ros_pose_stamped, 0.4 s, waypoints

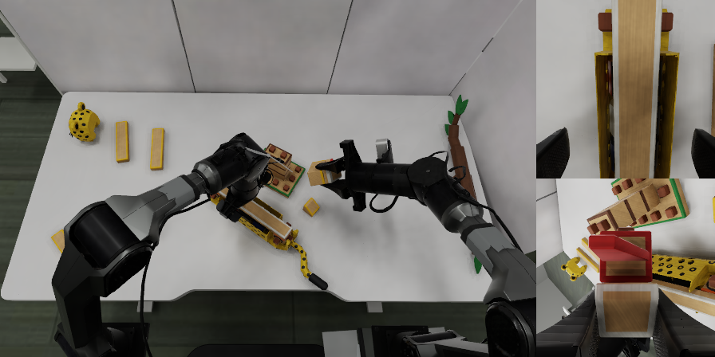R 332 -127 198, 37 67 -64, -68 -28 -68, 31. L 305 47 107, 3 7 -100, 83 -56 -1, 84. Camera 4 -2 856, 43 -1 -90, 2 -100 2
right_pose: {position: {x: 0.3317, y: -0.1274, z: 0.1978}, orientation: {x: -0.800, y: 0.427, z: -0.007, w: 0.421}}
right_gripper: {position: 0.0308}
left_pose: {position: {x: 0.3049, y: 0.0474, z: 0.1069}, orientation: {x: -0.884, y: -0.467, z: -0.027, w: 0.023}}
left_gripper: {position: 0.0842}

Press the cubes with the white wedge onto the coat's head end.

right_pose: {position: {x: 0.3322, y: -0.1290, z: 0.2102}, orientation: {x: -0.752, y: 0.485, z: 0.040, w: 0.444}}
right_gripper: {position: 0.0000}
left_pose: {position: {x: 0.3049, y: 0.0474, z: 0.1069}, orientation: {x: -0.883, y: -0.468, z: -0.026, w: 0.023}}
left_gripper: {position: 0.0855}
